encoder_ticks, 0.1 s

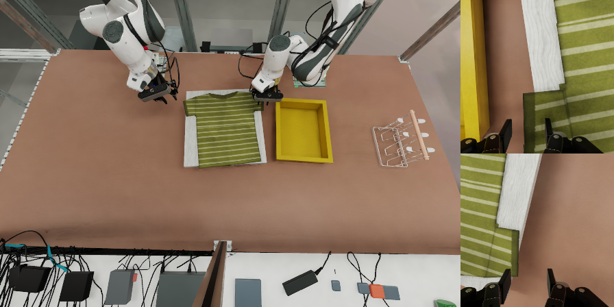R joints 13 -22 23 -153 24 136 -1, 323 -267 206, -1 17 -98, 30 -94 -17, 49. L joints 62 10 -110 -150 16 144 -59, 275 193 121, 1 0 -100, -7 -100 0, 44. Camera 839 25 936, -32 0 -95, -1 100 0
2193,1803,2310,304,2323,3591,2040,49,2756,2160,793,345,2229,3691,1375,44

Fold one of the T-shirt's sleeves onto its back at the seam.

2193,1803,2310,304,2323,3591,2040,49,2747,2170,804,343,2231,3691,1380,4
